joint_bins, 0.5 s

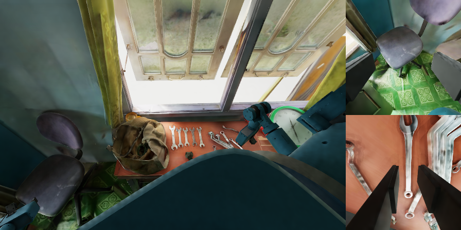R joints 96 -75 99 93 14 -101 -14, 240 -624 48, 0 0 -100, -10 100 0, 23. L joints -80 -89 105 -100 19 46 -23, 531 429 68, 73 3 -68, 3 -100 -2, 72. Torso joints 403. Base. Head -33 50. Camera 53 -34 874, 54 -34 -77, -54 -84 0

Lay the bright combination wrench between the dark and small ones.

127 126 126 117 126 141 124 78 128 128 128 128 128 128 128 255 128 128 128 128 128 128
